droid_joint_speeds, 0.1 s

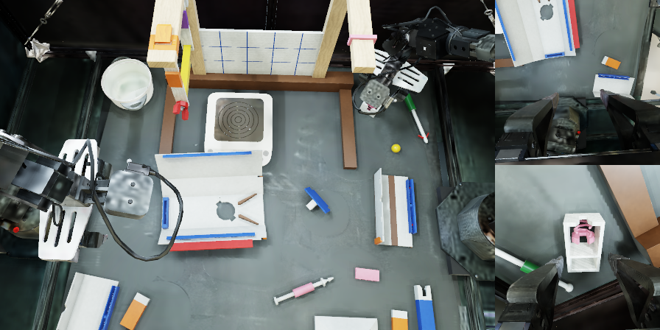R joints -60 17 20 1 52 -117, 331 -273 23, 0 -1 -100, 53 85 -1, 59. L joints -18 -27 16 2 91 -18, -59 240 279, -1 -15 -99, -100 0 1, 57. Camera -183 23 836, 36 2 -93, 5 -100 0

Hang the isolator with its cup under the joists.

[0.01, 0.00, 0.01, 0.00, -0.01, 0.01, 0.07, 0.00, 0.00, 0.00, 0.00, 0.00, 0.00, 0.03]
